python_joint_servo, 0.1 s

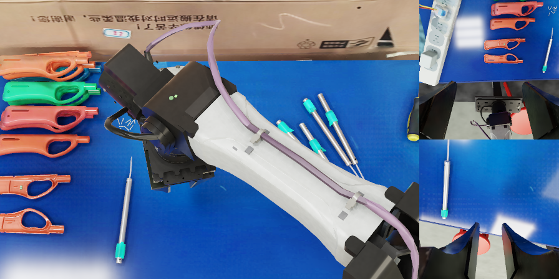R joints 51 126 113 -67 2 36, 268 45 99, 13 12 -98, 26 -96 -8, 29. L joints 12 86 111 -88 5 10, 273 356 317, 46 1 -89, 1 -100 0, 87. Camera 52 -9 817, 36 2 -93, 5 -100 0
right.servo_j([0.885, 2.206, 1.977, -1.167, 0.029, 0.628])
right.gripper.move(0.029)
left.servo_j([0.201, 1.497, 1.929, -1.532, 0.091, 0.174])
left.gripper.move(0.087)

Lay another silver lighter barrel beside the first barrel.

right.servo_j([0.739, 2.013, 1.819, -1.089, 0.025, 0.033])
right.gripper.move(0.030)
